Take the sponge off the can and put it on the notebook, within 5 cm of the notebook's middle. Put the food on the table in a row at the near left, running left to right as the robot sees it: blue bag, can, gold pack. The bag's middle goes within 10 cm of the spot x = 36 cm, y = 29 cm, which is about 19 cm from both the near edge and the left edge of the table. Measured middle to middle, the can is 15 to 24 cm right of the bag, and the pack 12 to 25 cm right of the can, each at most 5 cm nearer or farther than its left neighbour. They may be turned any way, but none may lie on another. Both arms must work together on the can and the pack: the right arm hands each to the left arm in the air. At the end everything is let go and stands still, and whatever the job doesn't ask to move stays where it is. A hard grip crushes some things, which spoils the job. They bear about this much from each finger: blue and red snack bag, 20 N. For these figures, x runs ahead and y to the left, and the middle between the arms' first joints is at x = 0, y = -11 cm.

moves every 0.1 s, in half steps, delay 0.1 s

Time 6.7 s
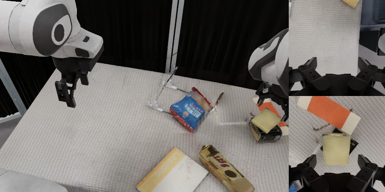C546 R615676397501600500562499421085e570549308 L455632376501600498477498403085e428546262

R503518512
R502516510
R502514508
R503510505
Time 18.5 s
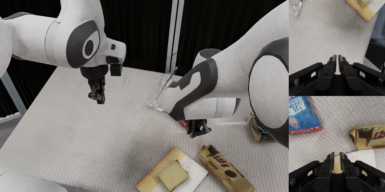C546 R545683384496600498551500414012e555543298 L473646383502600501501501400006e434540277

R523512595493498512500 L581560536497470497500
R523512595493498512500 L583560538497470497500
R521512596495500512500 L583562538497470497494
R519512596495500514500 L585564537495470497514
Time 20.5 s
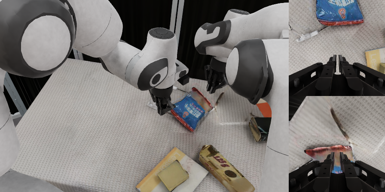C546 R571689440488599490545497411012e566576337 L519681401504600502559499419006e454547330

R485508551501494512500 L536538529502486500500
R480500538501494512500 L531534526502490500500
R477494526503494512500 L526530523502494501500
R478490520503494512500 L524526521
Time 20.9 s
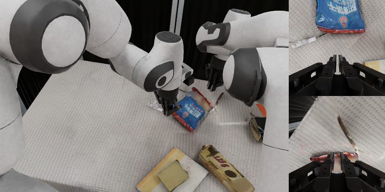C546 R573691444487599490545497411012e567582340 L524685404505600502563499422006e457551335

R477488514503494512500 L523526519
R476488512503494512500 L523526517502496501500
R476488512501494512500 L521526518
R478490511500496510500 L521526518
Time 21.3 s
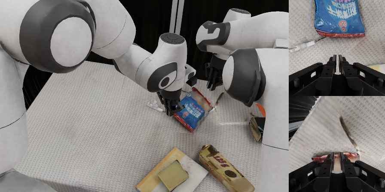C546 R571690445485598490547498412012e567583341 L526687405505600502563499423006e459552337

R483494508502498508500 L518524516
R489500507 L514520515
R494504501 L509518512
L505514513
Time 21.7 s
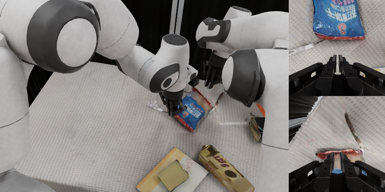C546 R569690446483598490548500412012e567583341 L528688405505600502563499423006e460554338

L505512511
L504512509
L505510505
L503506503
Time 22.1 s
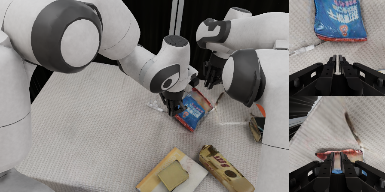C546 R570690446482598490548500412012e568583341 L528689406504600503564500423006e461554339

hold
hold
L498496500
L498496499
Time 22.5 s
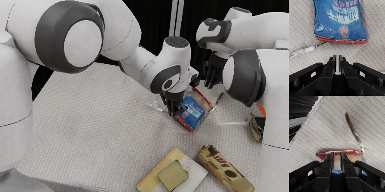C546 R570690446482598491548500412012e568583341 L529690407504600503564500423006e461555340

L498496499
L497496497
L497496497
L497496497
L497496497
L497496497
L497496497
L497496497
L497496497
L497498497
L497498497
L497500497
L497500497
L497500497
hold
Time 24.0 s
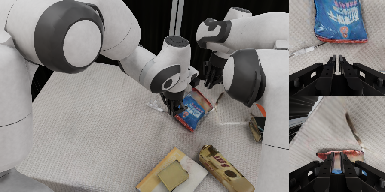C546 R570690446482598491548500412012e568583341 L528689407504600504564500423006e461555340

hold
hold
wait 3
R509516502501502496500 L510512508
R517532504501502494500 L520522514
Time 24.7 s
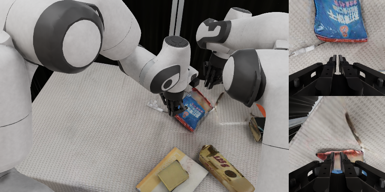C546 R570691446482598491547501412012e568584341 L528689407504600504564500423006e461555340

R517532502501502494500 L520522514
R515542503501502494500 L525536517498502500500
R512548505501502494500 L525546521
R508548506 L526552523
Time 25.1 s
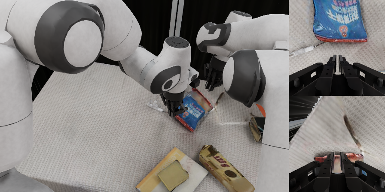C546 R571694446483598492547501411012e568584342 L529691406504600503564500423006e462556341

R506544507 L524554523
R506536507 L522550522
R504526509 L519544520
R504522509 L519540518
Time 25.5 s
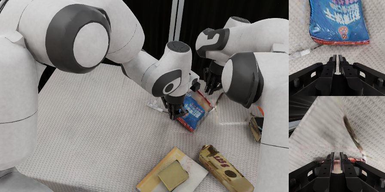C546 R571699445483598492546500411012e568586342 L530696407503600502563499423006e463559344

R504516509 L517532519
R504514509 L517530519
R504512509 L517532519
R504512509 L517528519
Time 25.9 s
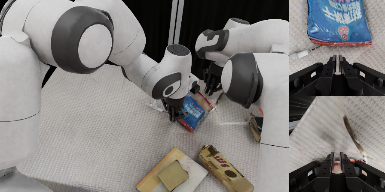C546 R571700445483598492546501411012e568587343 L530699407503600502563499423006e464560345

R504512509 L517526519
R504512509 L517522519
R506510509 L517520519
R505504511 L515518519
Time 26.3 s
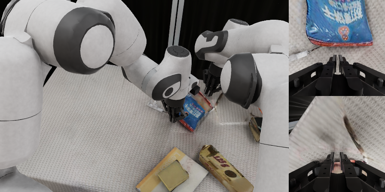C546 R571701445485598492547500412012e568587343 L530699407503600502563499423006e465561346

R504500509 L515518519
R504498507 L514518515
L511514510
L505508505
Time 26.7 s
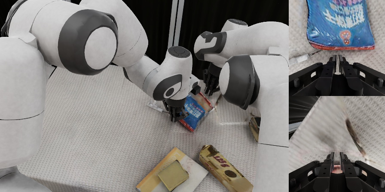C546 R572701447486599493546500411012e568589344 L532702409504600503563500423006e466562347

R499498496
R499498494 L498496500
R499498496 L498492499
L498492499
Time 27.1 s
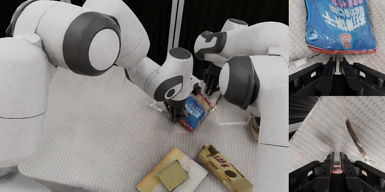C546 R572701447486599492546500411012e568589344 L532702409504600503564500423006e466563348

L497494497
L497494497
L497494497
L497494497
L497494497
L495496497
L495498495
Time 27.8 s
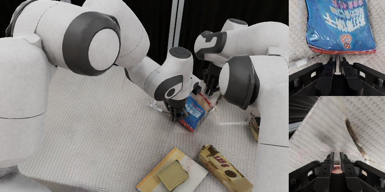C546 R572701447486599492546499411012e568589344 L532702410504600503564500423006e466563347

L495498495
L494500493
L495500495
L497500497
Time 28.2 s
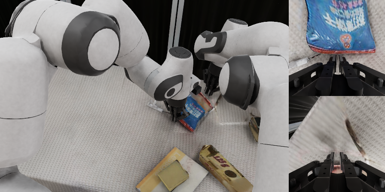C546 R572701447486599492546499411012e568589344 L532702409504600503563500423006e466563347

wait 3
R497502497 L500502502
R495504497 L502504501
R493506496 L505508503
R490506494 L505510505
R490506494 L505510505
R490506494 L505510505
R492506494 L505510505
R492506494 L505510505
R494506493 L505510505
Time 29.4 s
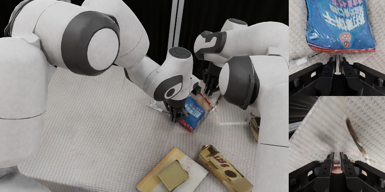C546 R571701447485599492546499411012e567589344 L532702409504600503563500423006e466563347

R497506495 L505510505
R499504496 L507508504
L508506506
R495498497 L508502506
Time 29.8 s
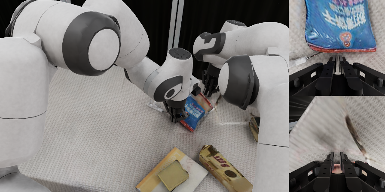C546 R571703446485599491546499411012e567589344 L532703409504600502564500423006e467563348

R488496493 L506500507
R481496490 L503498505
R476496485
R473494482 L499498502
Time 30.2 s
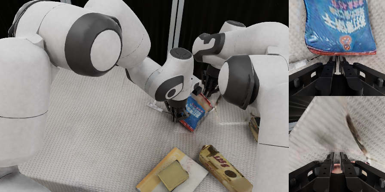C546 R569703446486599492546500411012e567588343 L533703410504600503564500423006e467564348

R473494480
R479494482
R486496483
R490488486497500505500 L500492502501500498500
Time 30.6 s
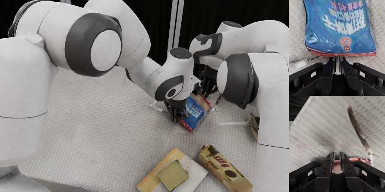C546 R567702445486599493546500411012e566586343 L533703410504600502564500423006e467564348

R490482486496500507500 L503484503505500495500
R490470486493500512500 L503468503510500489500
R488458484490500517500 L505454505514500482500
R486448483490500519500 L505442505516500482500
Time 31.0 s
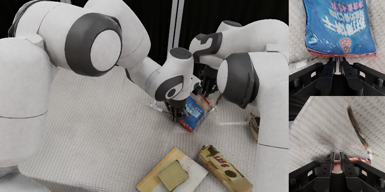C546 R568700445485599492546500411012e566585342 L533702410506600505564500423006e466563347

R478444485489500521500 L503430505514500482500
R470444485490498519500 L505424505511500485500
R466446485492498516500 L508424506509500488500
R464460486493498514500 L511440504505500488500
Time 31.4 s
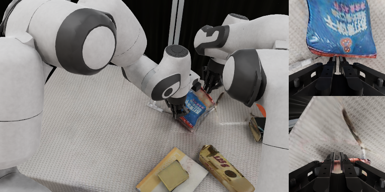C546 R569693444483598491545499411012e568583341 L533696411509599509564501423006e465560345

R465476484493498514500 L511456502504500489500
R465488482493498514500 L510468500502500491500
R467496481491498514500 L510476500502500491500
R466498479491498514500 L512478499502500491500
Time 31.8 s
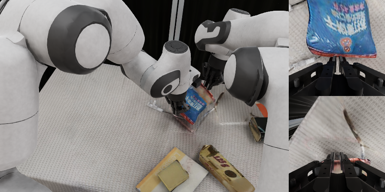C546 R568690445483598491545500411012e568581340 L533693411509599510564502423006e463558343

R467498481493498514500 L512478499502500491500
R467498481493498514500 L513476501502500491500
R467498481493498514500 L513476501502500491500
R466496471493502514500 L507476494502504491500
R464496461493506514500 L501474487502508491500
R461492441493512514500 L492472475502514491500
R462488427495516514500 L486468466502520489500
R459482407495522512500 L478466458502524489500
R458478393495526512500 L470464450502528489500
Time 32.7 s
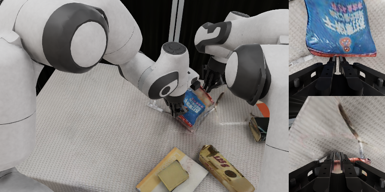C546 R567691440481598492540500408012e567576337 L530693408510599508558501419006e461556341

R458476383495530512500 L467464446504530489500
R457476379496530511500 L466464442504530489500
R456476377496530509500 L468464442505530488500
R456476377496530509500 L468464444506532490500
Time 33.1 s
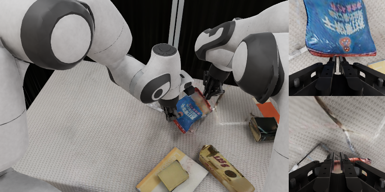C546 R564690427479598495526500404012e566566329 L524691400512599505546499411006e456552338

R451476380496530509500 L467466446506532490500
R446478385498530509500 L465466447506530490500
R435478392498530509500 L457468450506530490500
R426480396498530509500 L450470454506528492500
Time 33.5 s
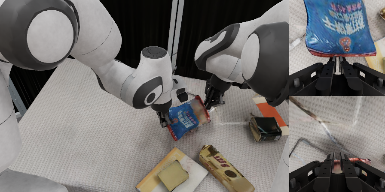C546 R562688413478597498512500401012e564557320 L518689392514599502532497405006e452548332

R412480408498526509500 L440472463509526494500
R403480418497524507500 L433474467509524494500
R392482433497520507500 L425476477509520494500
R385484447497518507500 L420478484509518494500
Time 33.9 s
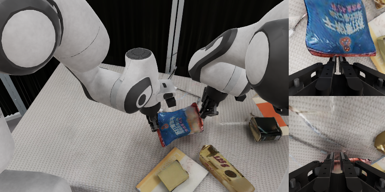C546 R554687402477597500500500400012e561551313 L507688387515599499521496402006e448544326

R380486463500514508500 L418480493509514496500
R377490476498510509500 L418482499509512496500
R379492483497508507500 L420484502510508498500
R378492488497508507500 L420484502508508498500
